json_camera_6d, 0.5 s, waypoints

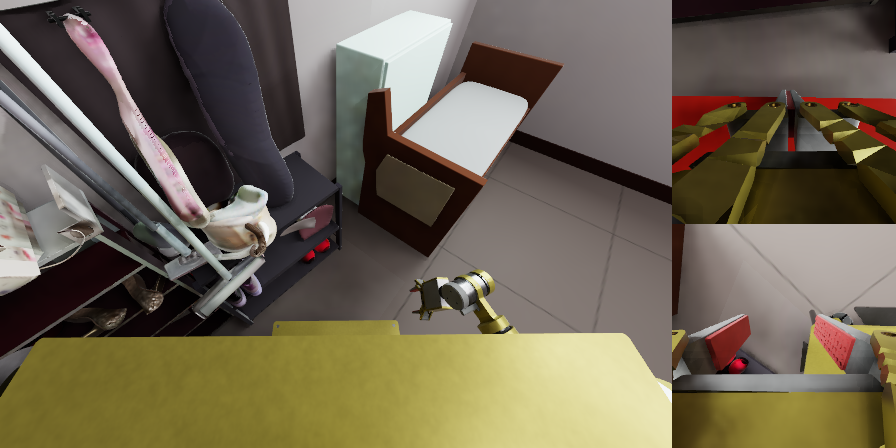R 297 293 867, -16 43 89, -2 90 -44, 70. L -540 653 941, -22 29 93, 77 -53 35, 0. Base. Camera 597, 0 -55 -83
{"right": {"position": [0.297, 0.293, 0.867], "rotation": [0.987, 0.090, 0.137, -0.020, 0.897, -0.441], "gripper": 0.070}, "left": {"position": [-0.540, 0.653, 0.941], "rotation": [-0.599, -0.793, 0.107, 0.769, -0.533, 0.354], "gripper": 0.000}, "base": [0.000, 0.000, 0.000]}

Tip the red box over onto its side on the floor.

{"right": {"position": [0.297, 0.293, 0.868], "rotation": [0.987, 0.089, 0.134, -0.022, 0.899, -0.438], "gripper": 0.072}, "left": {"position": [-0.552, 0.643, 0.946], "rotation": [-0.599, -0.793, 0.108, 0.769, -0.533, 0.354], "gripper": 0.000}, "base": [0.000, 0.000, -0.003]}
